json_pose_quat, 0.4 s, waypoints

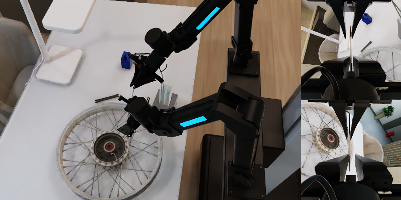R 397 -9 302, 54 70 -47, 65 0 76, 9. L 401 51 294, 55 -67 -49, -66 0 -75, 2. Camera 246 607 1218, 8 -52 -85, -99 -15 0
{"right": {"position": [0.397, -0.009, 0.302], "rotation": [0.033, 0.483, 0.707, 0.515], "gripper": 0.009}, "left": {"position": [0.401, 0.051, 0.294], "rotation": [0.038, -0.496, 0.708, -0.502], "gripper": 0.002}}

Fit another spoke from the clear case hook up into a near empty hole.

{"right": {"position": [0.397, -0.009, 0.301], "rotation": [0.032, 0.480, 0.707, 0.519], "gripper": 0.026}, "left": {"position": [0.401, 0.052, 0.293], "rotation": [0.037, -0.496, 0.708, -0.500], "gripper": 0.000}}
